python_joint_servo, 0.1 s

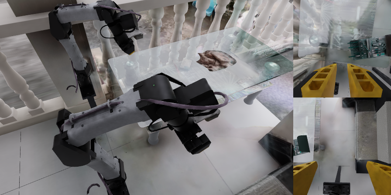R joints -13 76 97 -83 -6 -12, 276 -354 307, 49 1 -87, 2 -100 0, 94. L joints -29 82 90 -80 -13 -33, 274 203 246, 37 6 -93, 12 -99 -1, 19. Camera 39 -555 791, 26 59 -76, 92 -40 0
right.servo_j([-0.226, 1.331, 1.700, -1.443, -0.111, -0.207])
right.gripper.move(0.094)
left.servo_j([-0.503, 1.435, 1.573, -1.402, -0.226, -0.584])
left.gripper.move(0.019)

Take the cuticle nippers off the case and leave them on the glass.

left.servo_j([-0.561, 1.503, 1.553, -1.370, -0.272, -0.781])
left.gripper.move(0.018)
